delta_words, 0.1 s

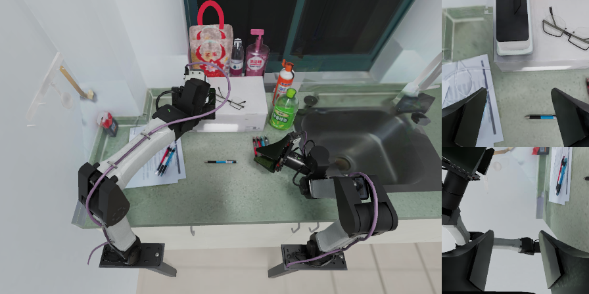R 131 732 418, -86 0 50, 0 100 -1, 60. L -89 654 562, 0 51 86, 100 3 -2, 85. Camera 920, 0 85 52, 100 0 0

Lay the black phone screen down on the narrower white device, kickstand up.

R tipaway 0 open 1 L left 5 up 15 near 3 tipaway 2 ccw 1 open 2
